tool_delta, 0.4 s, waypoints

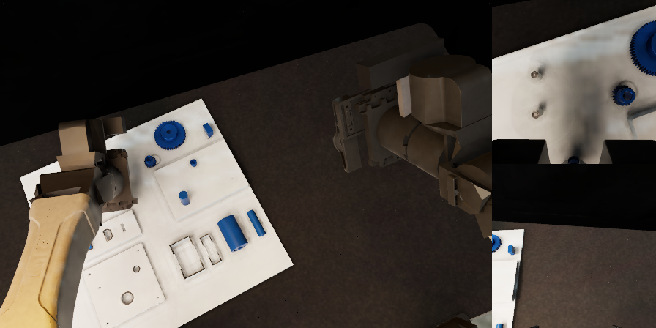R 173 536 262, -30 67 68, 91 -1 41, 73. L -218 731 221, -6 91 42, 99 0 14, 10. Camera 756, 1 93 37, 100 -1 0

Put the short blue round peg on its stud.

R500500500500500500500 L517496471501511499490
